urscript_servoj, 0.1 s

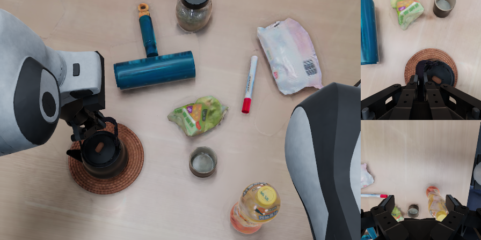R joints 0 -40 1 -153 0 112 46, 332 -249 303, 0 -2 -100, -100 0 0, 85. L joints -9 -11 -1 -158 -32 150 48, 389 154 133, 5 -27 -96, -97 -24 2, 6. Camera 118 -47 889, 36 6 -93, 15 -99 0
servoj([-0.0081, -0.7042, 0.0117, -2.6681, -0.0052, 1.9626, 0.7955]) # right
rq_move(0) # right
servoj([-0.1523, -0.1882, -0.0191, -2.7655, -0.5512, 2.6131, 0.8454]) # left
rq_move(237) # left

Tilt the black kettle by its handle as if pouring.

servoj([-0.1534, -0.1874, -0.0189, -2.7656, -0.5512, 2.6155, 0.8454]) # left
rq_move(255) # left
